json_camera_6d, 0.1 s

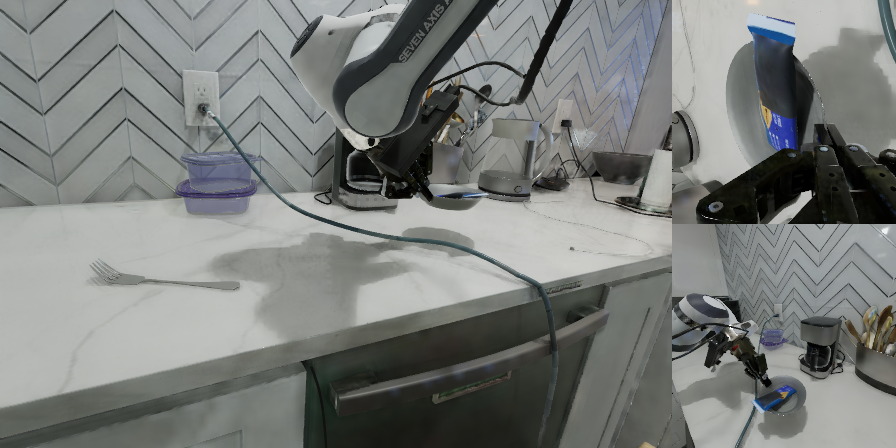R 164 -54 682, 60 56 57, -63 77 -11, 4. Camera 251, 6 -95 -31
{"arm": {"position": [0.164, -0.054, 0.682], "rotation": [0.502, 0.291, -0.815, -0.625, 0.773, -0.109], "gripper": 0.004}}

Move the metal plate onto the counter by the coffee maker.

{"arm": {"position": [0.210, -0.070, 0.757], "rotation": [0.589, 0.283, -0.757, -0.575, 0.805, -0.146], "gripper": 0.000}}
